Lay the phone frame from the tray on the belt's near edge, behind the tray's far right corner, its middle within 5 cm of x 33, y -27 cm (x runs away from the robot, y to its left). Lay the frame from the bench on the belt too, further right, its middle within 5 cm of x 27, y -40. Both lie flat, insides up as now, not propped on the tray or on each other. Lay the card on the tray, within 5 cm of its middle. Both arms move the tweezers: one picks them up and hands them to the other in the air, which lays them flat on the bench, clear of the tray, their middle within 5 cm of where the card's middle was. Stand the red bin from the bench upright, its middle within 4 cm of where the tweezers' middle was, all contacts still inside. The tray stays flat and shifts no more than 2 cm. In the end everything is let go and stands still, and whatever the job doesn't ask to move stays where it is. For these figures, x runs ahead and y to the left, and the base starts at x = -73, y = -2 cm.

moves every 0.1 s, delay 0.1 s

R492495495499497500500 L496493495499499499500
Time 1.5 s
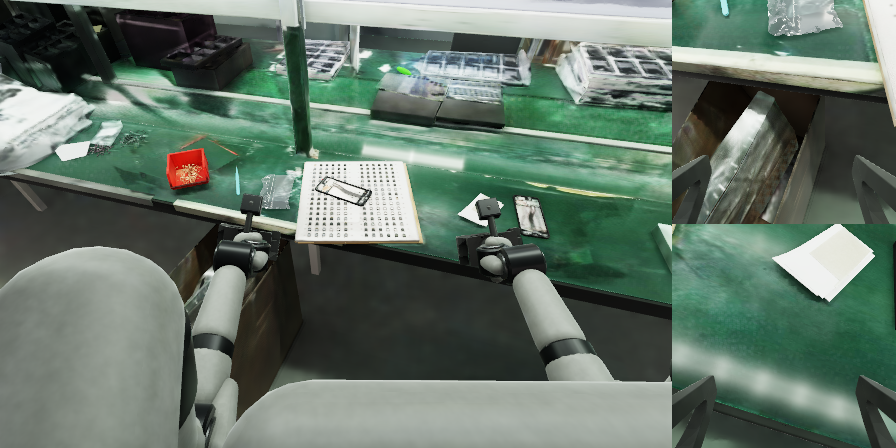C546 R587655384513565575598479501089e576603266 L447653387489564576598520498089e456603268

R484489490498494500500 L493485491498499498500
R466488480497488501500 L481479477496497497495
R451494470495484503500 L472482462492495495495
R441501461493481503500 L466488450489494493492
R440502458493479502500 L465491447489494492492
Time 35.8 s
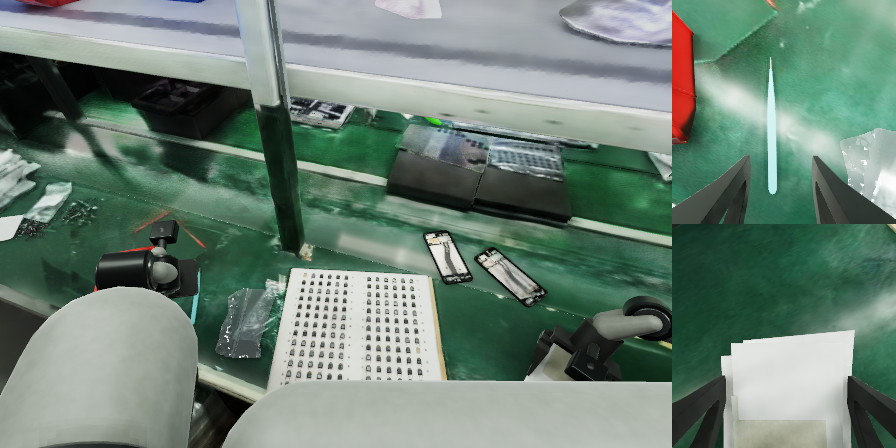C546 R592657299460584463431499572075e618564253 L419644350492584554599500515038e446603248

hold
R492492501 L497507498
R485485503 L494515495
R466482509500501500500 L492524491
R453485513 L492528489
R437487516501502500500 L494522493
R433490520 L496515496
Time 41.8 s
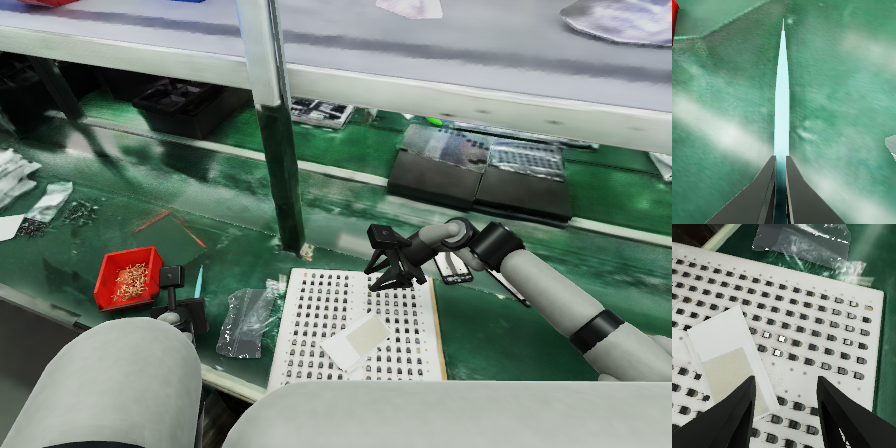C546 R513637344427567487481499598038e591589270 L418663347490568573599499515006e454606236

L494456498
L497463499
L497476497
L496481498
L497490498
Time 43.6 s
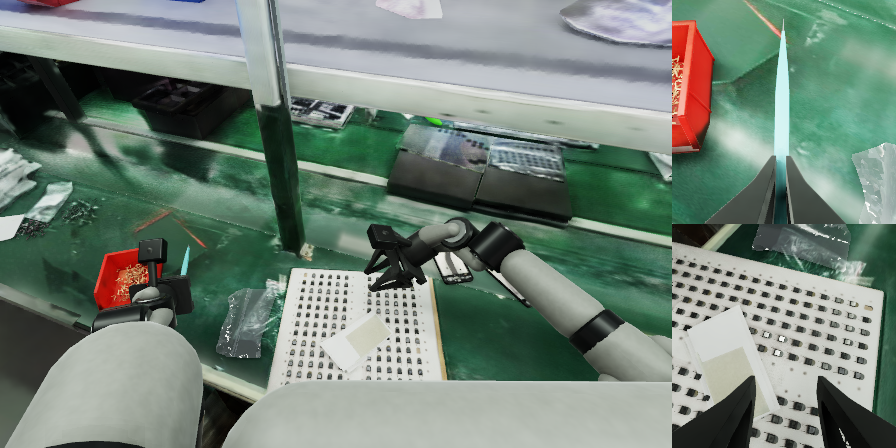C546 R513637344427567487481499598038e591589270 L417644347489567573599500515006e452605233

L530495497500519499500
L539497496500525500500
L547497495500530500500
L552497494500533500500
L556499494500534500500
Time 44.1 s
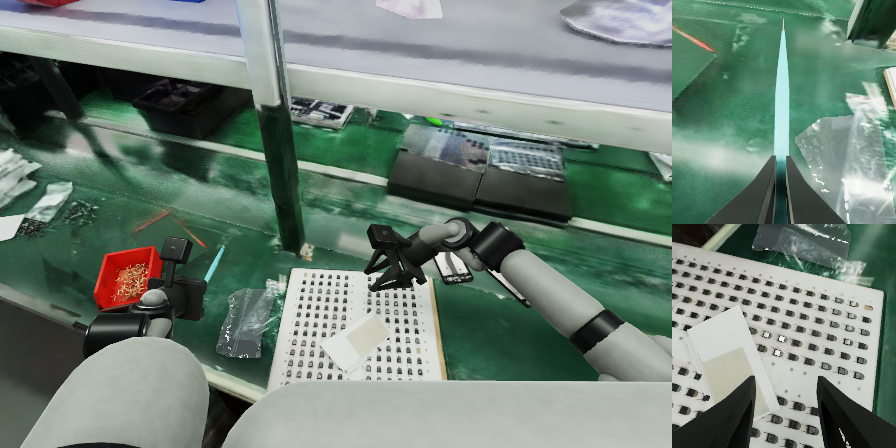C546 R513637344427567487481499598038e591589270 L432641345516567572598500478006e442600227

L555501493500533500500
L554501493500533500500
L553500493500534501500e468478517
L554502494500534501500e469478526
L551500497501533502500
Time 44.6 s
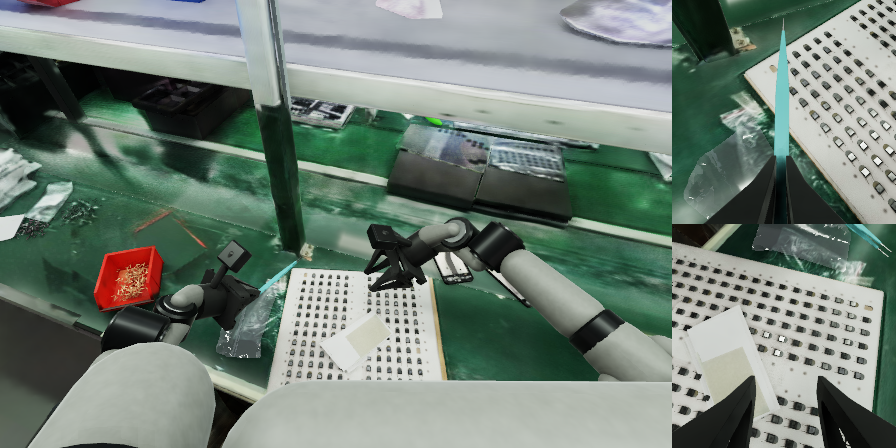C546 R513637344427567487481499598038e591589270 L461642340554567551569498428006e429591229

L549501498501531501500
L549501499501530501500
L539501502502524501500
L532500505502519501500
L521502507502510500500
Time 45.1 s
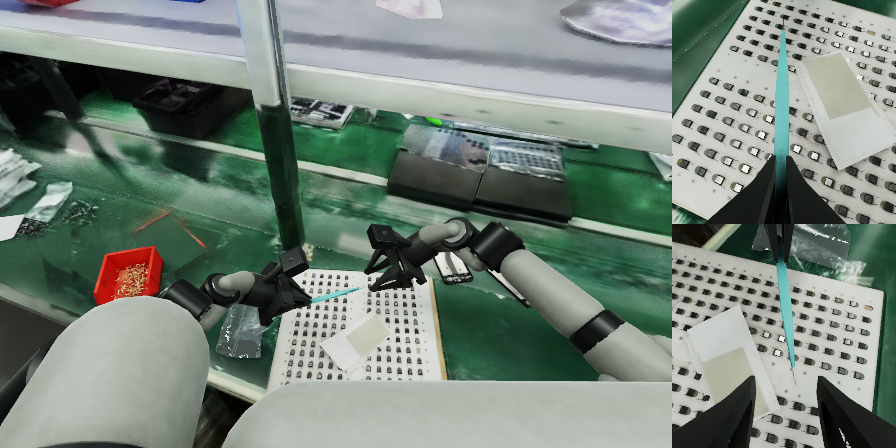C546 R513637344427567487481499598038e591589270 L485644337571568519527498404006e422585245

L518501505501506499500
L509501503
L505500502
L501499502
hold
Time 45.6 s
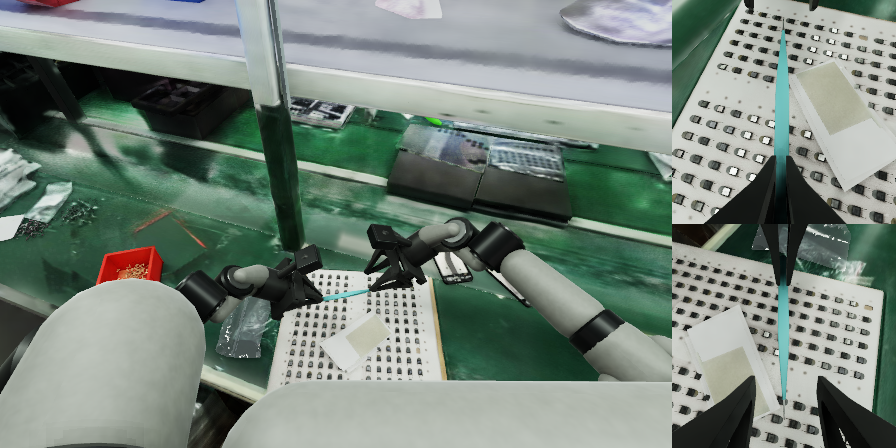C546 R513637344427567487481499598038e591589270 L490645339572567515521499402006e424587249

hold
hold
hold
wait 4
R493508498499500500495
R486515496499500500495
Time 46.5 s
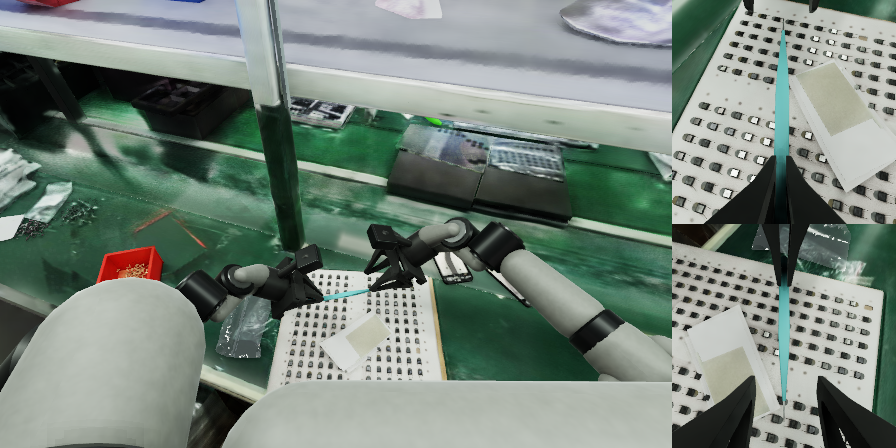C546 R513637344427567487481499598038e590590270 L490645339573567514520499402006e424587250

R480518495499500500492
R480517495500499501492
R485513497500500501493
R489510496
R494505497500500500492
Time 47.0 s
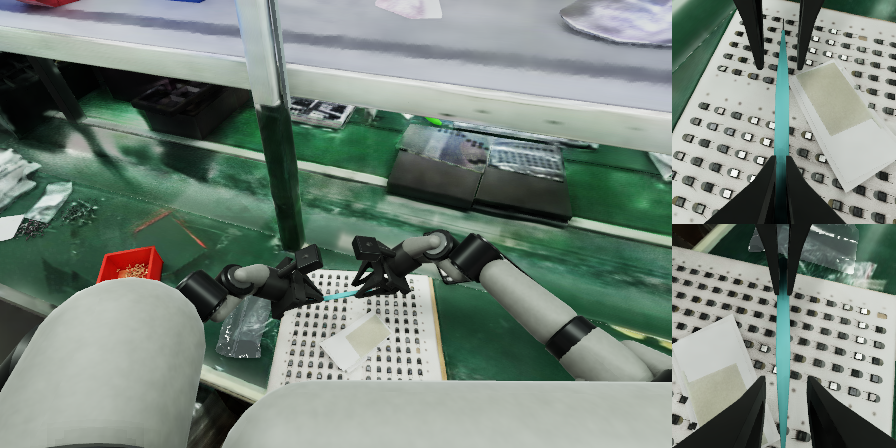C546 R506644343427567486481500598025e586592271 L490645339573567514520499402006e424587250

R497503499500500500495
R499503499500500500492
R499502499500500500492
R499501499500500500492
R499501499500500500495
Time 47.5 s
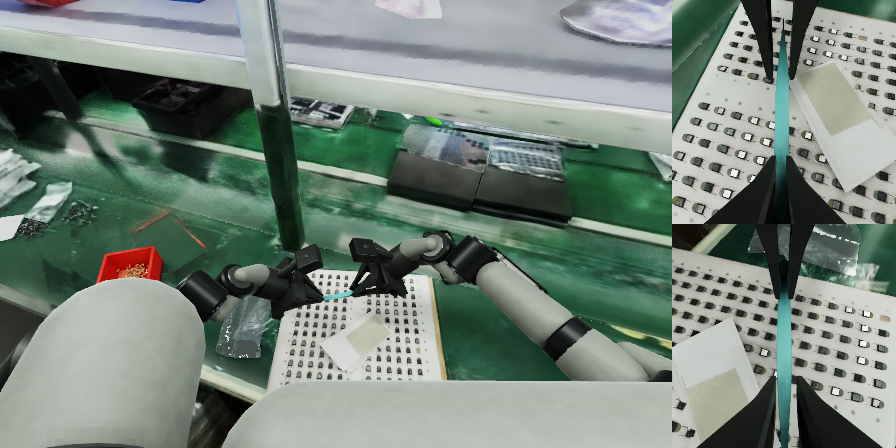C546 R505645342427567486481500598012e585593271 L490645339573567514520499402006e424587250

R499501499500500500495
R499501500500500500495
R500501500500500500495
R500501500500500500495
R500500500500500500495
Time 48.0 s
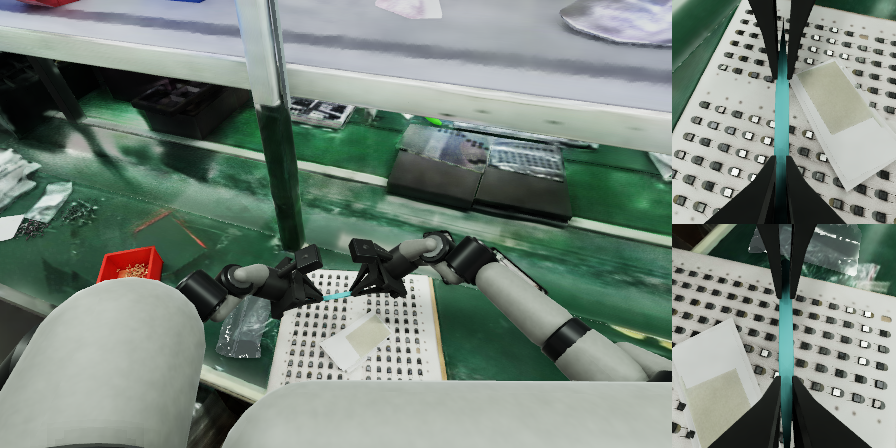C546 R505645342427566486481500598007e585593271 L490645339572567514520500402006e424587250

R500500500500500500506
L501500500500500500533
L500500500500500500533
L500500500500500500522
hold
L492493499
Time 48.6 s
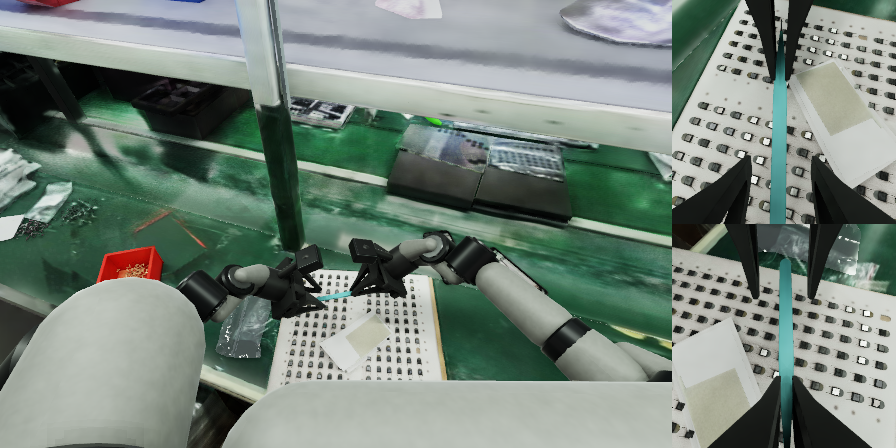C546 R505645342427567486481500598007e585593271 L490645339573567514520499402037e424586249

L484485497
L464479500500494501500
L452481499499489502500
R507493497 L440491502497479502500
R514487494 L436498506496473502500
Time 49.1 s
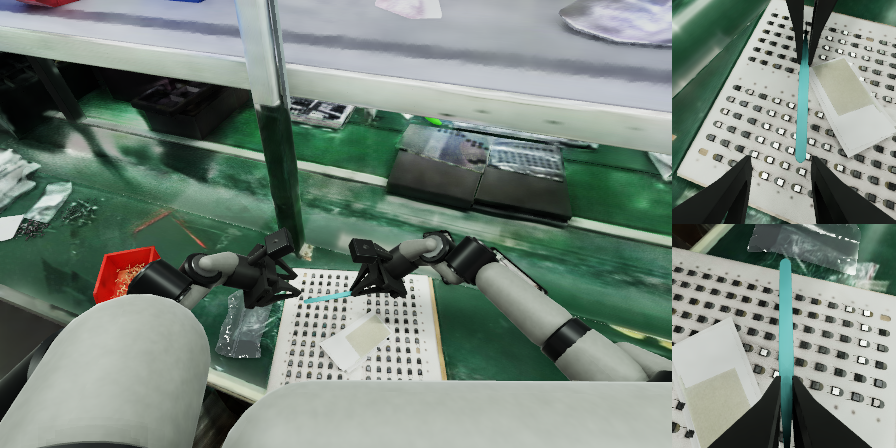C546 R505645342427567486481500598007e586592270 L475634341571566523530501405037e419582245

R536487488500502499500 L434504508496469502500
R555492484500505498500 L435504510497469502500
R568502478499505498500 L434503514497467501500e509510488
R569507473499504499500 L432504515497466500500
R569509473499504499500 L429505516497465502500
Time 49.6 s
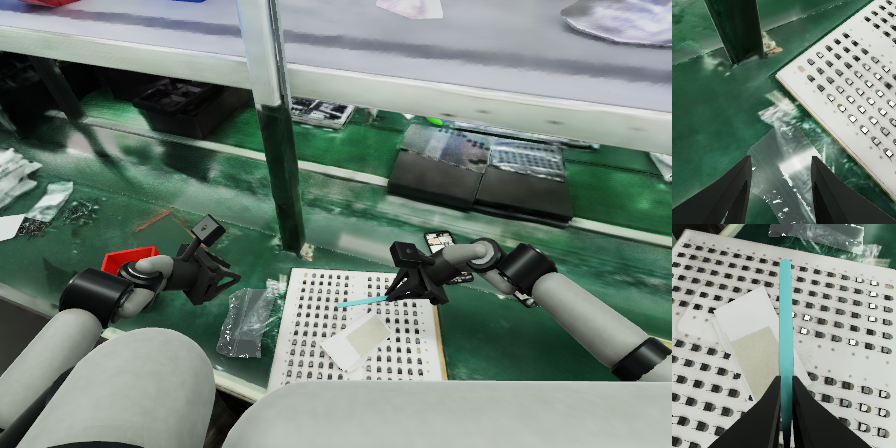C546 R526640335426566490485499599007e600587259 L443634348549570552574498432037e421584236

R568508473499504498500 L430505517498465502500
R566511473499504498500 L430502521499465502500
R566512473500504499500 L429501521499465502500
R565514472499504499500 L433505520499466501500
R568518472498504498500 L437507519499467501500
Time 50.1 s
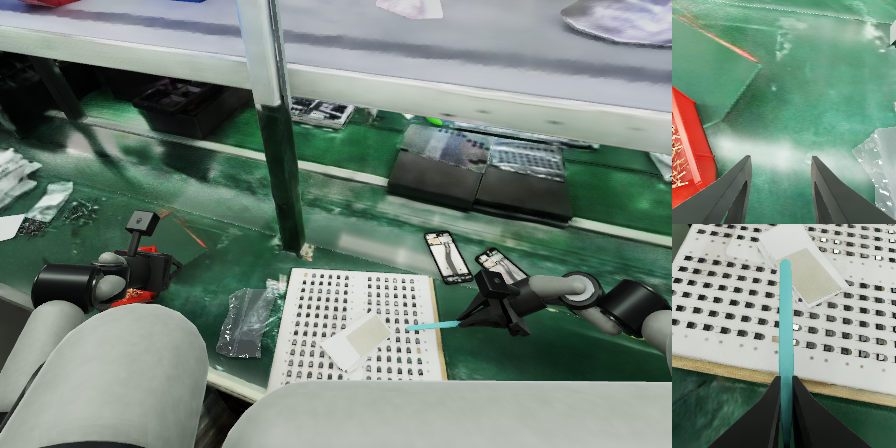C546 R562644322425566496493498600007e614574244 L405637357506573568600499492037e428591244

R565519473499503499500 L451511515498474501500
R564520475499504499500e507486495 L462511512499480501500
R561523475499504499500e501498497 L477510507499488501500
R559523479499504499500 L487510503499493501500
R544522485 L494506502500497501500
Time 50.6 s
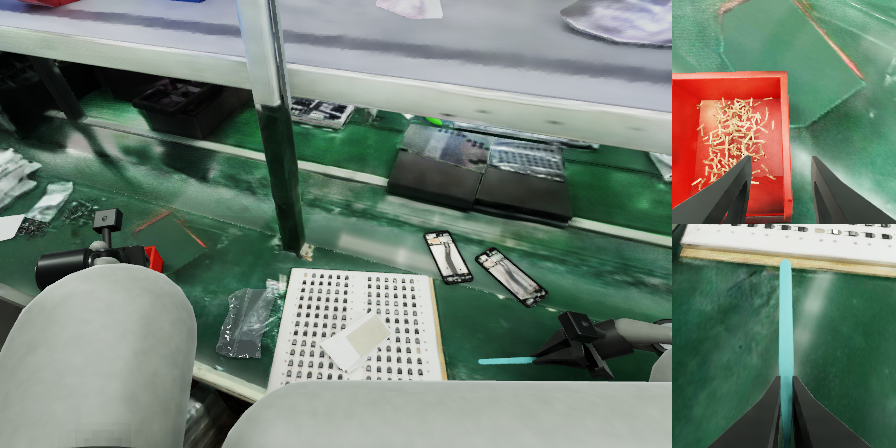C546 R594655308426567500500499600007e617570240 L389643362487575565598499521037e433594256

R528520493 L495502500
R513515502502501501500 L497500499
R506513507 L497499499
R501510506 L497499499
R499507505 L497500499
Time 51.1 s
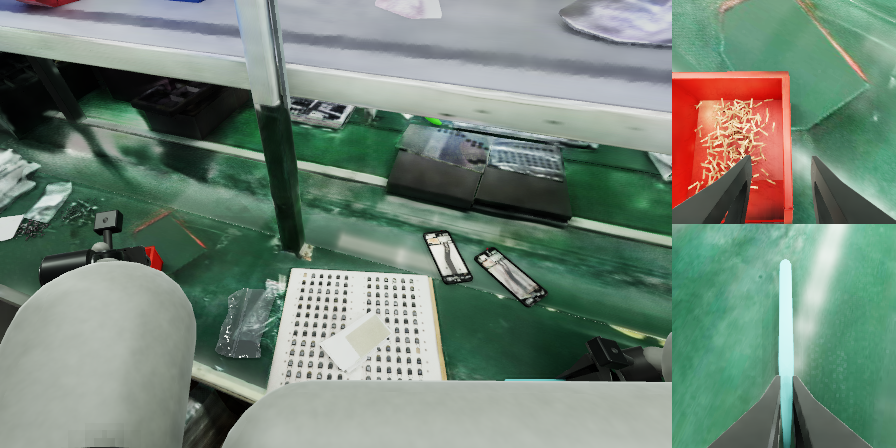C546 R601664305425567502502500600007e612578242 L389644362486575565597499522037e434594257

R500503505 L498500499
R501501504
R501500503501499499531
R501499503501499499531
R501498503501499500521
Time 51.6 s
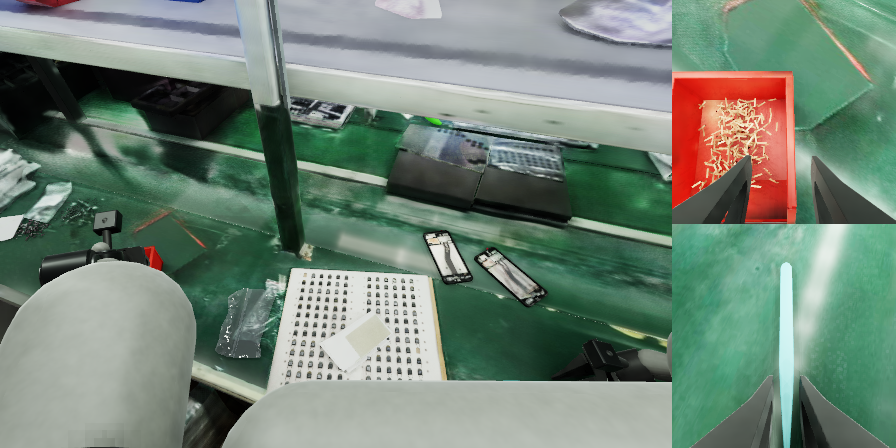C546 R601667305426567502502500600033e610581243 L388644361485575565597500523037e434594257

R500498503
R501498503
R501498503
R500499501
hold
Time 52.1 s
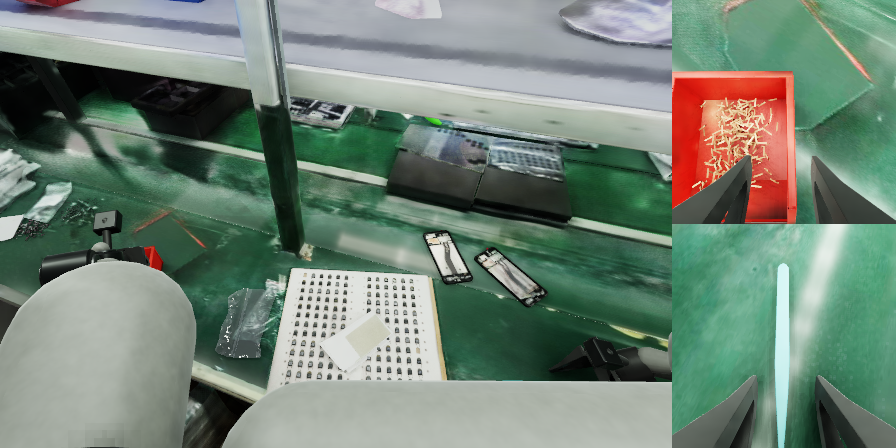C546 R602666306425567502502498600036e611580243 L388644361485575565597500523037e434594258

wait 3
R500491500 L500504507500500500495
R500483500 L500509514500499500495
R510472503500501499540 L502516519500499499492
R521465508500501498540 L503520520
R524468510500501498540 L502520512
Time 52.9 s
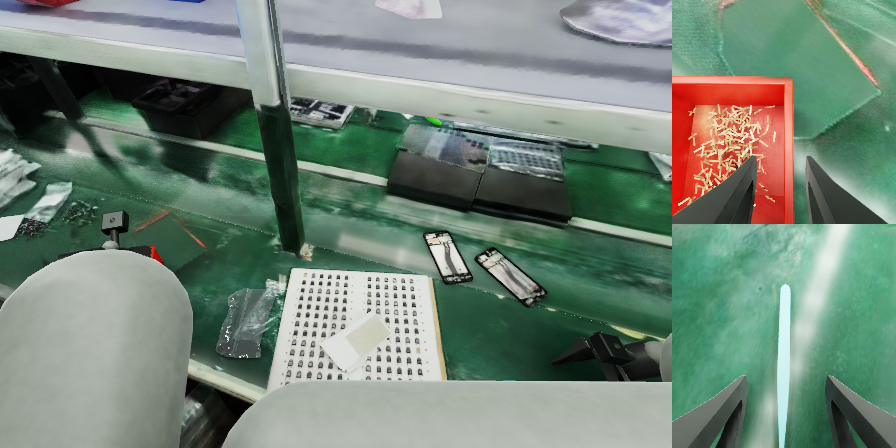C546 R602659306425566501501499600059e614576241 L388649366484575564597500524029e434593262

R522475510500500499520 L502517506
R515485505499500500509 L501513502
R512490506e504490508 L502510502
R506493506e504490508 L503505503501501500495
R505494506 L503502503501501499495
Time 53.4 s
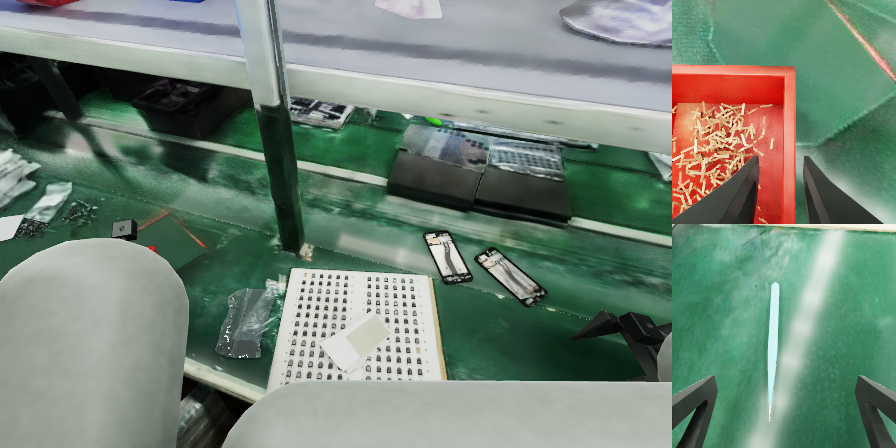C546 R609650308425567500500501600088e618569244 L388657367483575564597501526026e436592267

R503495506 L503501503501501499492
R502498503 L503501502500501499492
R502498502 L504500502500501499492
R502498502 L503500502500501499493
R501498502 L503500502501501499495
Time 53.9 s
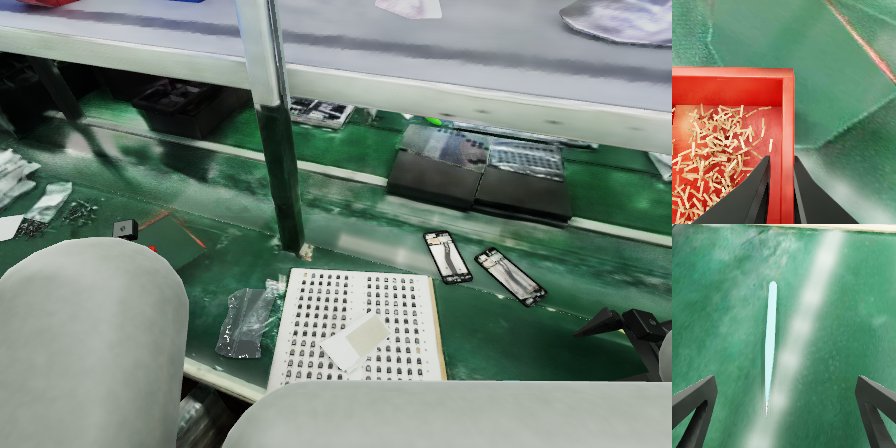C546 R610649310426567501500499600088e618567245 L388657368483575564597500526012e436592267

L503501501500501499495
L502501500500501500495
Re502495504
Re502494504
R502499501
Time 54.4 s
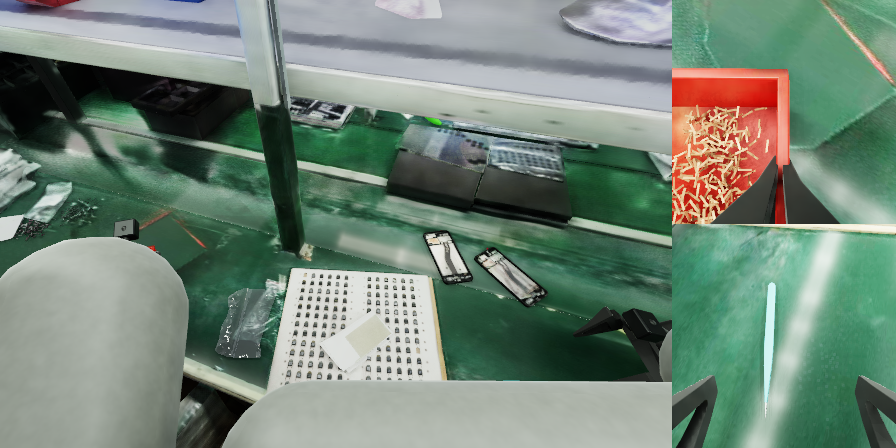C546 R610649309425566501501499600088e618567245 L388657368483575564597500525002e436592267

R502498503 L501493501
L500485501500500500506
L499478501
L495475498
L492481496
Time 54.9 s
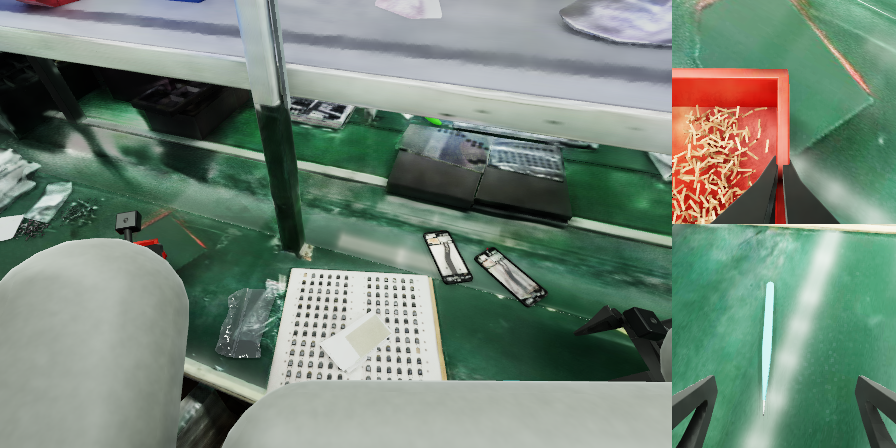C546 R610649310426567501501499600088e619566246 L391651370486575565597499523002e436592267

L493487496
L494494496
L493496496
L492497496
L492497496
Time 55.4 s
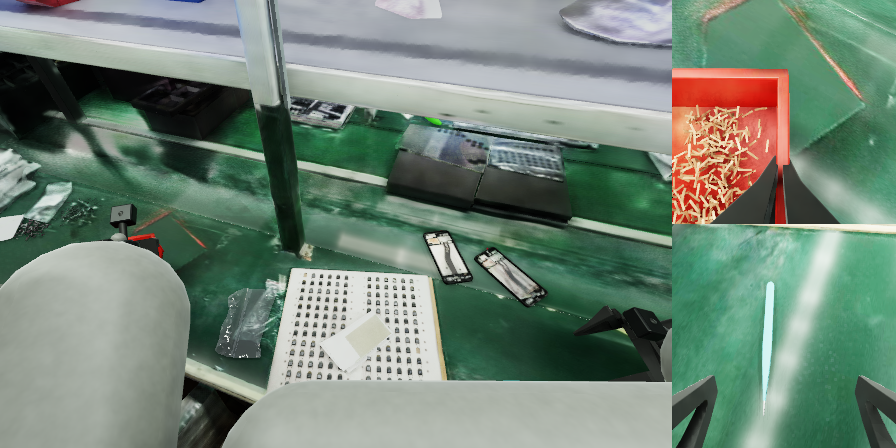C546 R610649310426567501501499600088e619566246 L391648370486575565597498522002e435592265

L492497496
L493497497
L495497498
L498499499
L498499499
hold
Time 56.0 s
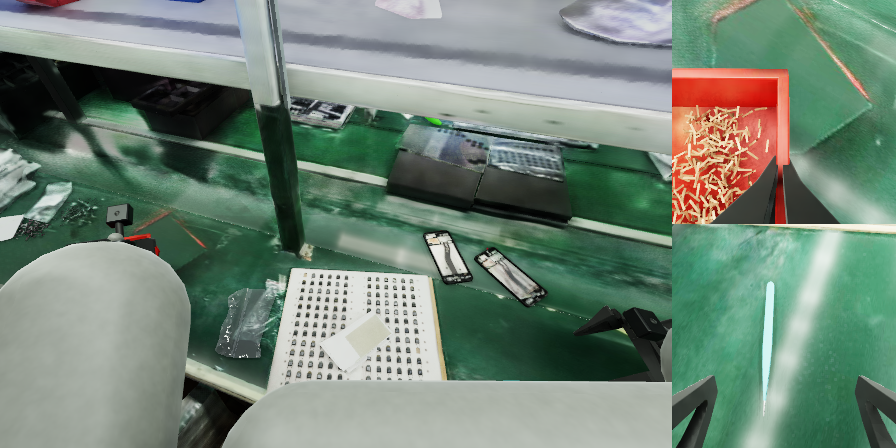C546 R610649310426567501501499600088e619566246 L389647369484575565597500524002e435592265

hold
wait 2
L507496499
L514491498
L530494497
L542500496
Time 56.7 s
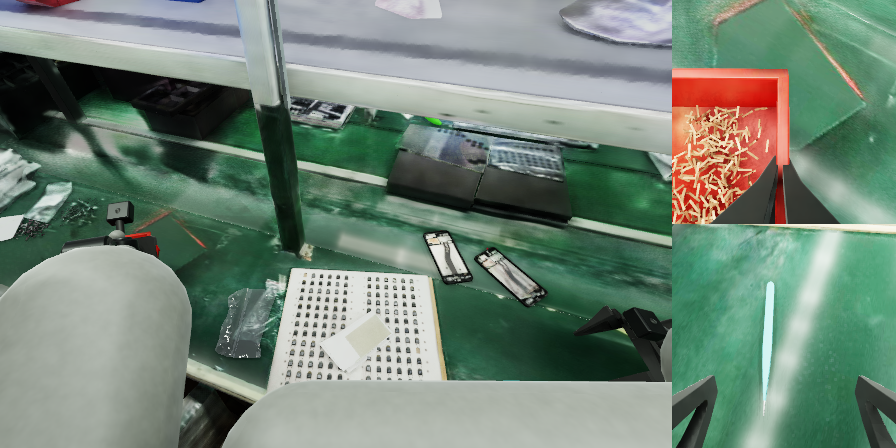C546 R610649310426567501501499600088e619566246 L392644368483575564597501524002e436593263

L552509494
L553512492
L555515493
L553516494
L544517495
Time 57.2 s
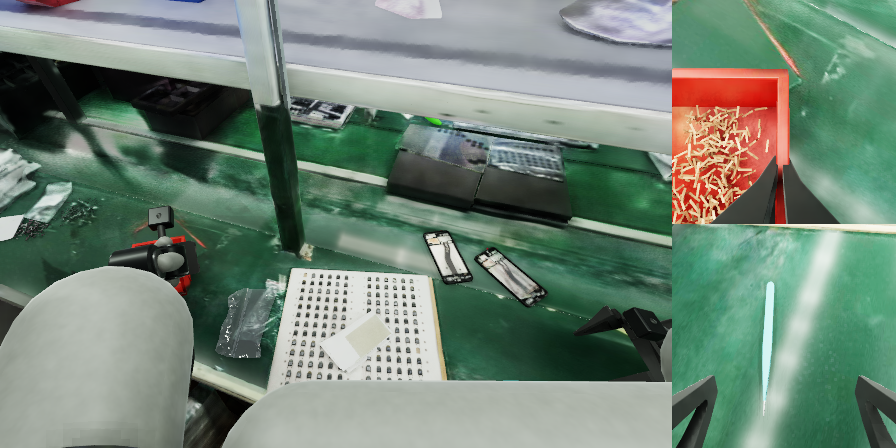C546 R610649310426567501501499600088e619566246 L414646365483574565597501525002e446601257

L535517496e530512495
L520516498500499499500e525509498
L517517501
L511514503
L506512502
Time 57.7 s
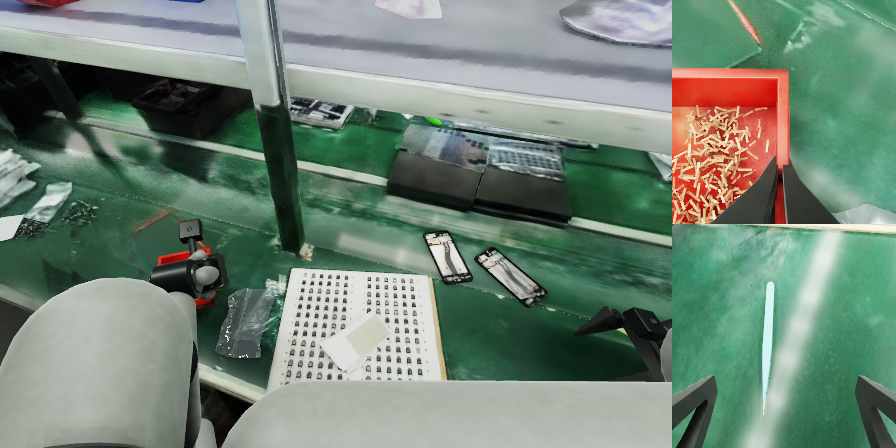C546 R610649310426567501501499600088e619566246 L425653363482575564596501526002e455605255

L506509502
L506507502e510503501
L507505502501501499536e511503501
L508504502501501498536
L504502501501501499525
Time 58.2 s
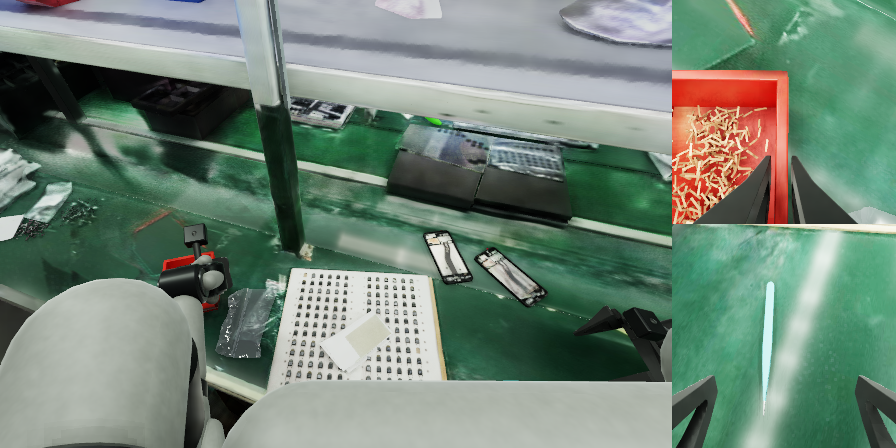C546 R610649310426567501501499600088e619566246 L426656363483575564597501526022e457606255

L503502502501501499506
L503502501
L503502501
L502502500
L502501500
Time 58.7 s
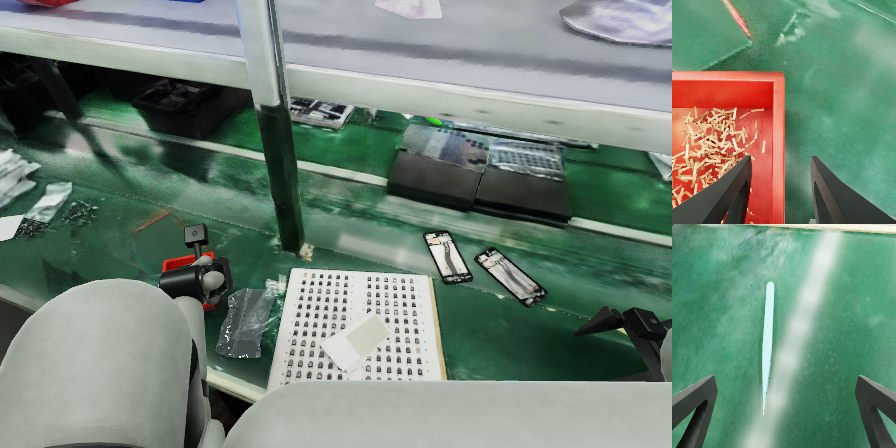C546 R610649310426567501501499600088e619566246 L427656364483575565597500525037e458606255

hold
hold
L500490500
L500479500
L503462495
L504451489
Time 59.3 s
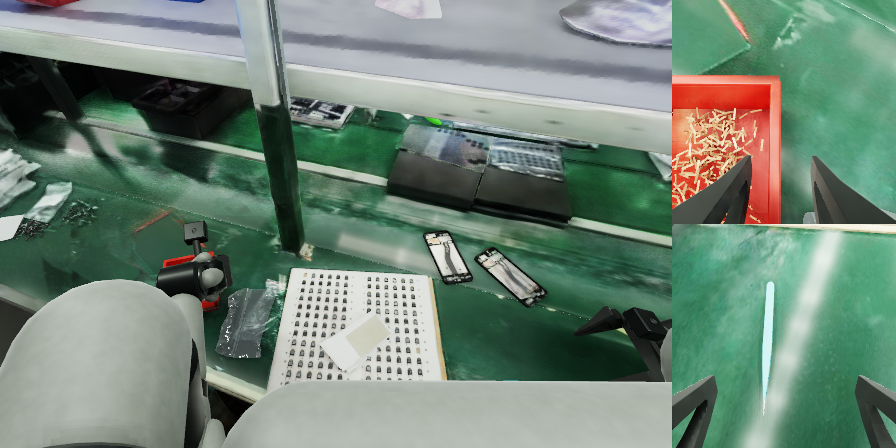C546 R610649310426567501501499600088e619566246 L428652363484575564597499525037e458606254

L506457482500499501540
L506469478499499501540e510504487
L507483480499499500539e511504489
L505488487500499500520
L502495493499500500509
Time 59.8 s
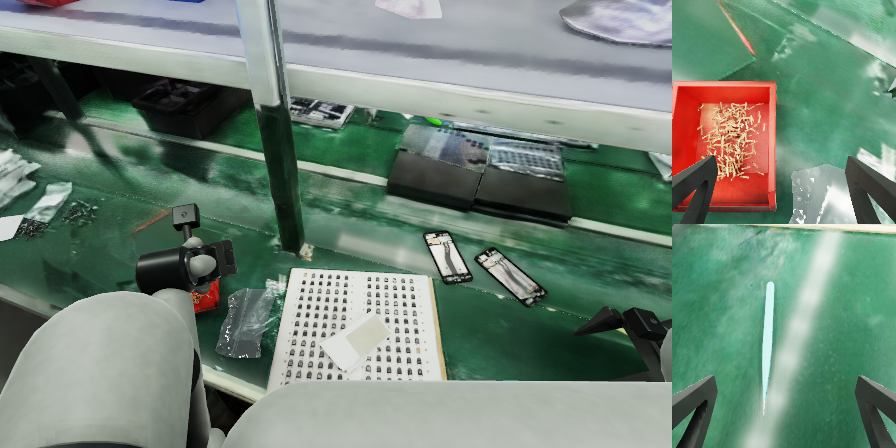C546 R610649310426567501501499600088e619566246 L431635356484574565597499525085e461608250

L499497496
L498498498
L499498499
L499497499
L499498499
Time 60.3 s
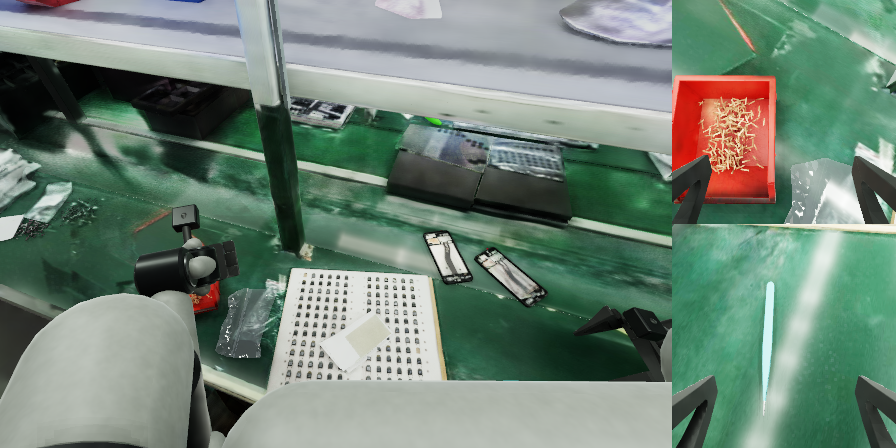C546 R610649310426567501501499600088e619566246 L431635355484575564597499525089e461608249

L499498500
hold
hold
hold
hold
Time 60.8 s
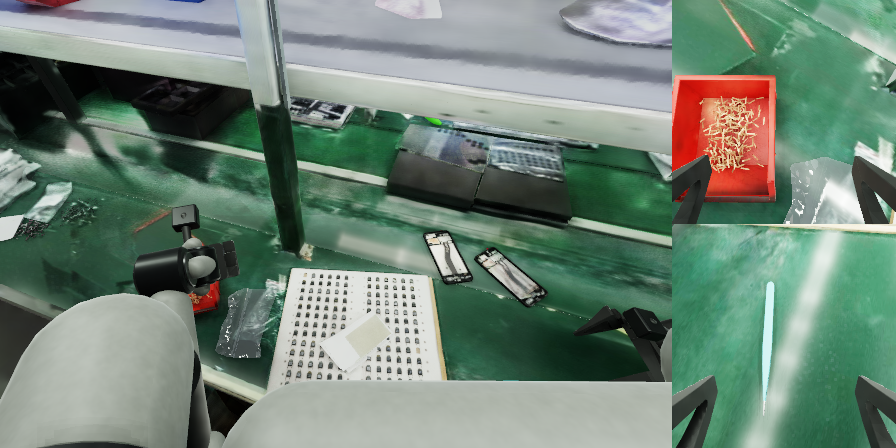C546 R610649310426567501501499600088e619566246 L431635354484575564597499525089e461608249

hold
hold
hold
hold
hold
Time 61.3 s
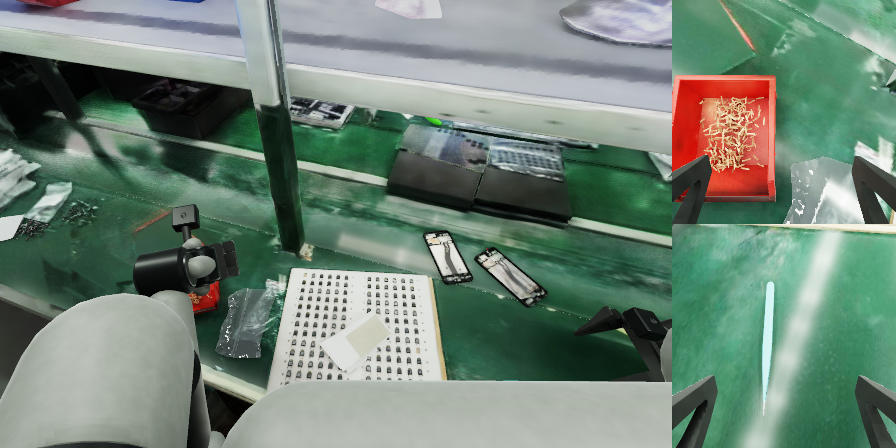C546 R610649310426567501501499600088e619566246 L431635354484575564597499525089e461608249

hold
hold
hold
hold
hold
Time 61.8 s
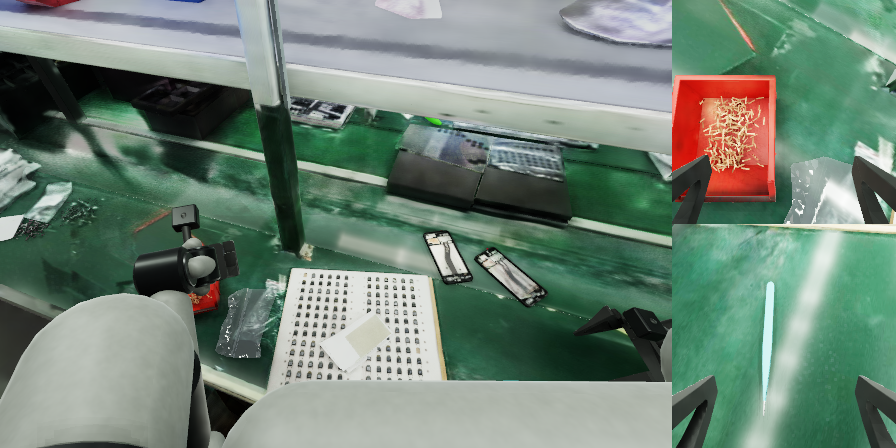C546 R610649310426567501501499600088e619566246 L431635354484575564597499525089e461608249

done
